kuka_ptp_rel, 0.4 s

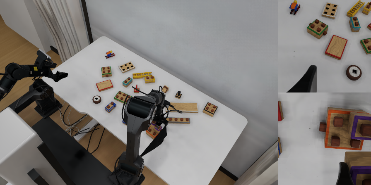R joints 16 100 -52 0 45 13, 271 -213 126, -2 -1 -100, 8 -100 1, 42. L joints 1 -2 -25 -6 63 2, 110 286 301, 83 -9 -56, -6 -100 8, 100. Camera -242 -561 1182, 46 40 -79, 66 -75 0

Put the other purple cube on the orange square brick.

R: PTP_REL {A1 -0.29, A2 6.15, A3 3.92, A4 -0.25, A5 -10.48, A6 1.24}
R: GRIP(0.0)
